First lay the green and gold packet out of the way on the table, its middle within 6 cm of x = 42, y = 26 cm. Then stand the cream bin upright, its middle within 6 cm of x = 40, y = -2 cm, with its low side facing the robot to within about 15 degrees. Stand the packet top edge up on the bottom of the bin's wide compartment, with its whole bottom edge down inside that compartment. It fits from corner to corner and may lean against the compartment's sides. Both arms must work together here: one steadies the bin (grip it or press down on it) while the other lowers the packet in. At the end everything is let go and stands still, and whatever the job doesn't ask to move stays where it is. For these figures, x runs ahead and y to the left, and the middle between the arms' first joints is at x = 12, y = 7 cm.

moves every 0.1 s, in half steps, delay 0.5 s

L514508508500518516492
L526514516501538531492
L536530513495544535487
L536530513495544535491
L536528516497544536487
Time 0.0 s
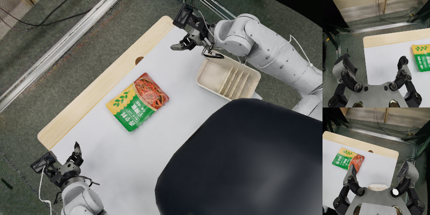C579 R511714358428561533543501590121e622685294 L410736254448557564577499563121e497699156

L533530514497544536491
L533528516497546536486
L532524518497546536490
L532524518498544537487
L529522518498544537491
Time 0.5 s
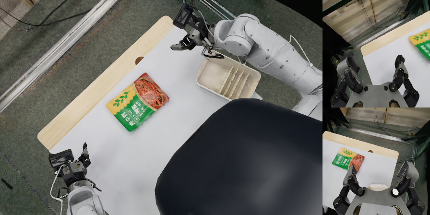C579 R511714358428561533543501590121e622685294 L416738259458542580591523535105e491696148

L529524518498544537487
L526520518498544537491
L529522518498544537487
L526520518498544537491
L526522518498544537487
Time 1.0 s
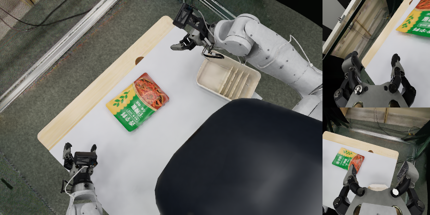C579 R511714358428561533543501590121e622685294 L426744264481533593584554498085e478692145

L526520518498544537491
L526520518498544537486
L523518519500544538490
L522516520501544537487
L524516522500544536491
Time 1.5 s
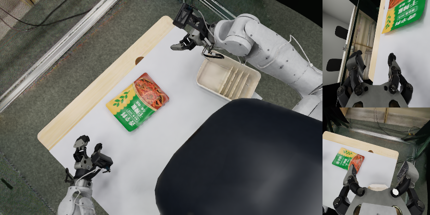C579 R511714358428561533543501590121e622685294 L434749268509532594554578469066e466690151

L531524528500540536490
L541532535501538534493
L558552549500534526500
L563564559500528523500
L541540538500516513500
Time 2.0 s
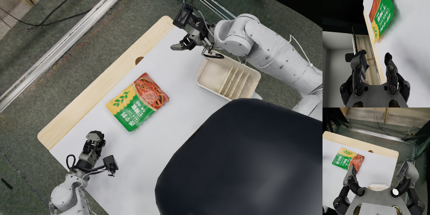C579 R511714358428561533543501590121e622685294 L442755272534540585509589455047e457688163

L512512514e494494523
L494502501e489492504
L497502497
L496500499
hold
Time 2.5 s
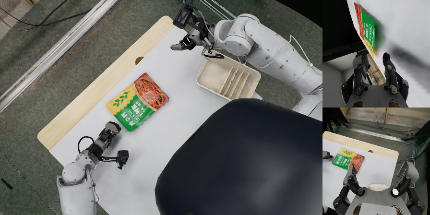C579 R511714358428561533543501590121e622685294 L454766282546550573474587458039e456688179

hold
hold
hold
L514508521
L526514544
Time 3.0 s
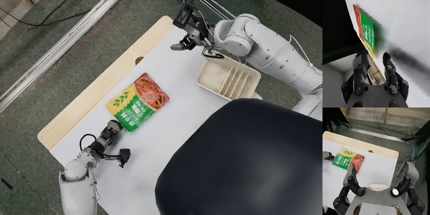C579 R511714358428561533543501590121e622685294 L455767283547550573472586458039e455688182

L539510554
L531506548e505492551
L517502527500502500462e498490532
L508502506499504502462
L501502498497500500475
L503500500500500500494
L501502498500500500495
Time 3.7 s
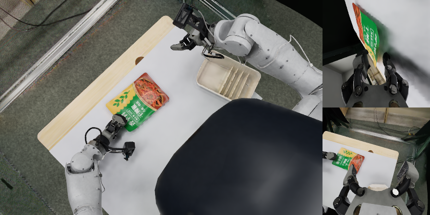C579 R511714358428561533543501590121e622685294 L459769291546550573473587458039e458688189

L501506498
L501504498
R539516490497500497486 L501460480500496500496
R576532482495500493486 L500416462500490500496
R600544478495502491477 L500400443503488500496
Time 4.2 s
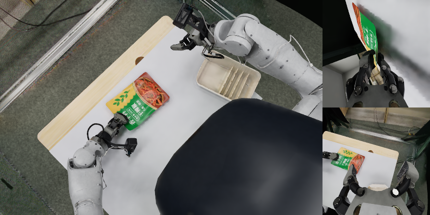C579 R511714358428561533543501590121e622685293 L461769293547550573472587458005e457687191

R601542476493502492484 L509404438504490498497
R600542475492504491477 L506432425504472498497
R601542476492504491485 L502454417503452500498
R600540475493502492478 L512480396501446498498
R600542478493502492485 L513486388503448497498
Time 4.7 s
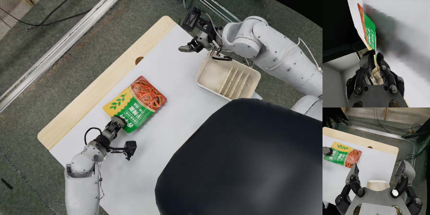C579 R520717356430564532543502590106e627683288 L459760287542552574474586455004e453685176

R602544479492504491477 L510494382501448496498e533452398
R604544479492504491484 L507494385503446497498
R603542477493502492478 L509494387503446497498
R602542479495504491485 L510496385501446496498
R602542479495504491484 L507504393500446497498
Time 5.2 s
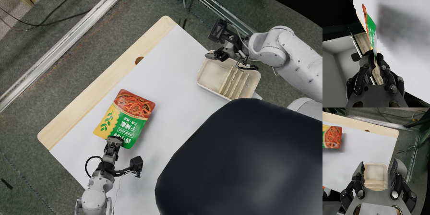C579 R544727350434570529544504590073e637677272 L458748266512551585491586450003e455678144

R600542478495502493491 L508512401500446497498
R603544477497502497494 L507530418503466497498
R603546477 L507548431503486497498
R564530487e513470493 L500570443
R525510497e517466511 L502578456
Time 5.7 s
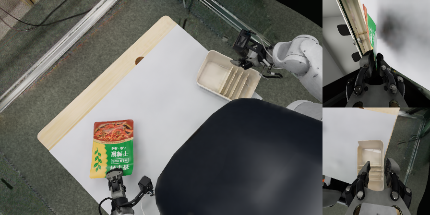C579 R569737344440575526545506589041e642671260 L457748237469550581516586452003e464668125

R503502497 L500568477
R501504496 L496560492
L496534499500498500535
Re507486508 L497514500500500500534
Re507486508 L497500503500500500526
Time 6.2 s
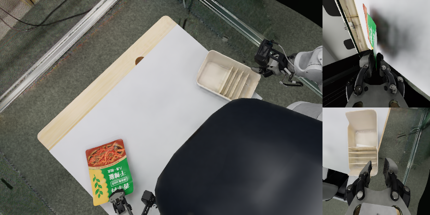C579 R588745340441576526546506588034e644666253 L458759219454550573526586457003e471669121

L497498503500498500508
L497498503
hold
hold
hold
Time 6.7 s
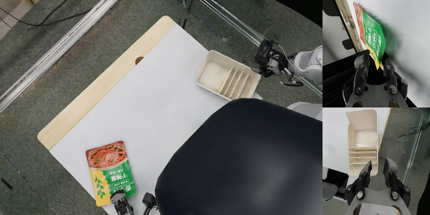C579 R589745340441577525546506589034e645663255 L458769216454551573526586457033e475674123

L512492482
L523486462
L534488448
Re510482510 L535490446
Re510482510 L525496466
R503502497 L511500486
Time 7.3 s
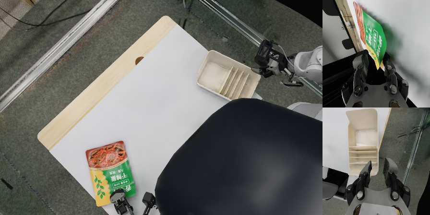C579 R588746340441577525546506589034e646662255 L458768216453550573527586457038e475674123

hold
hold
L503502497
L503502497
hold
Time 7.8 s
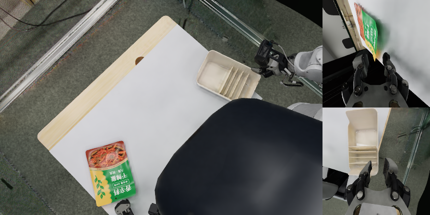C579 R589746340441577525546506589034e647661257 L463765207453551573527586457038e475669119

hold
hold
hold
R489524507
R479548514
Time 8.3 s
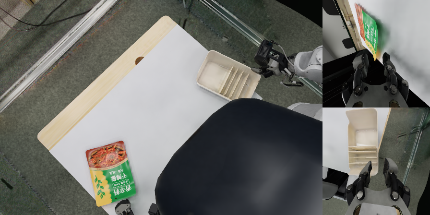C579 R589745340441577525546506589034e647661257 L464765207454551573527586457038e475669119

R481556511
R491552505
R497532500500500500466e497508516
R497510500500500500466e501498511
R498500499500498500478
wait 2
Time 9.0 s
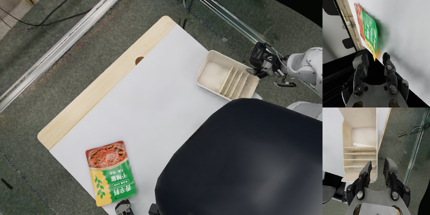C579 R586754341441577525546506589034e645665260 L464765207454551573527586457038e475669119

hold
R485476496 L490500497500516500500
R472452490 L479502494500532500500
R438454481502482501497 L465502490500536503500
R416474471502464501497 L465502492502536501500
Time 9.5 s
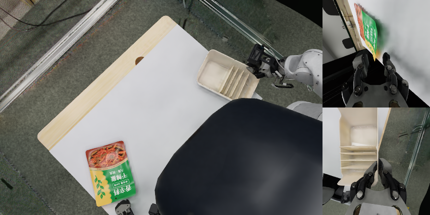C579 R586757341441577525546506589003e645666262 L464765207454551573527586457038e474668119

R398490464502456501497 L475500496502522501500
R392494465502456501497 L483498499500506503500
R389494462500456503497 L497498503
R391494463500454503497e483500594 L497498503
R391494463502454501497e474496605 L497498503
R394494463502454501497 L497498503
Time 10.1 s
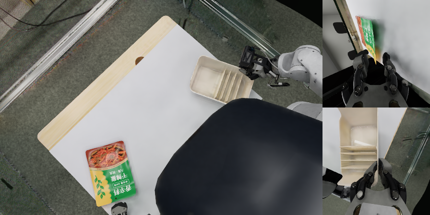C579 R574751336439578515531506595003e646663266 L460766205474551582516586452038e467664120

R392494462500456503497
R392494465502456501497
R391492466502456501497e425530584
R389490469500456503497e415546565
R389490472502456504497
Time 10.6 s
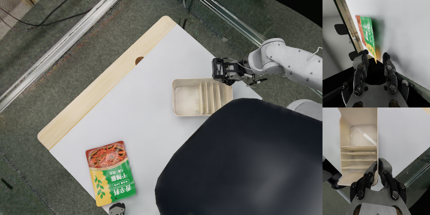C579 R548751326438578490492506599003e641665287 L459766205475551583515586452038e466663120

R383488470502458504497
R383490470501458506497e385538551
R387492471501458506497e378486584
R420510484503474503497
R444522493504490501497
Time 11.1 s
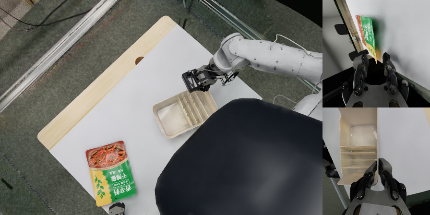C579 R524752315448578466454508588003e624672306 L459766205475550583514586452038e466663120

R471528492
R485522493e479492514
R494510501e491482518
R501504506
R501504506
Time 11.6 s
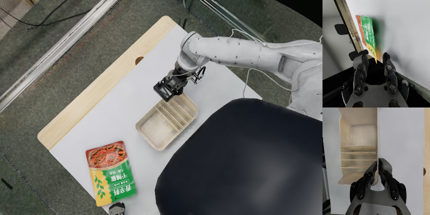C579 R501753308459578452430506571003e600679317 L459766205475550583515586452038e466663120

R502504504
R502504504
R502504504
R502504504
R502502504
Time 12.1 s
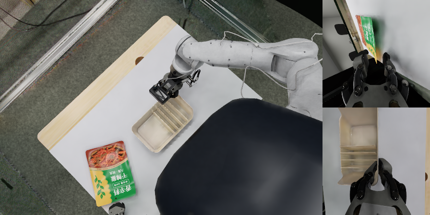C579 R498757306458577451429506570003e596679319 L459766205475550583515586452038e466664120

R502502504 L493510525
R502504504 L485522547
R502504504 L481516559
R502502504 L480510553
R502502504 L488502531502500501462
R502504504 L494502511500500500462
R502504504 L500502500499500502475
R502502504 L500500500500500500494
R502502504 L501502498498500499495
